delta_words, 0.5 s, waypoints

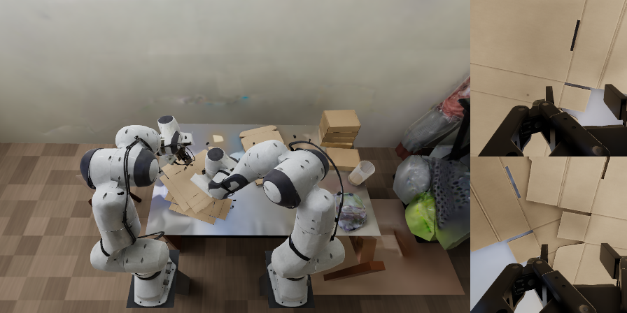R -89 1198 548, -9 99 6, -79 -10 61, 61. L -261 1198 685, 8 99 -7, -78 11 61, 60. Camera 1247, 2 86 52, 100 -2 0

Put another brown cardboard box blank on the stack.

R left 20 up 4 near 11 cw 13 tipright 1 close 1 L right 22 up 4 away 15 tipaway 1 cw 13 open 1
